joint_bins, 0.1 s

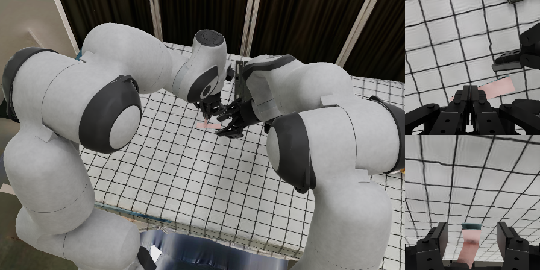R joints 23 24 -3 -125 70 131 -1, 480 59 99, -12 70 -71, -99 -17 1, 47. L joints -1 9 -15 -135 4 144 -51, 488 109 131, -1 1 -100, -23 -97 0, 1. Camera -124 -46 1087, 48 14 -86, 27 -96 0

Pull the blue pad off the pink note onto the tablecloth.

128 129 128 128 128 128 128 140 128 128 128 128 128 128 128 0
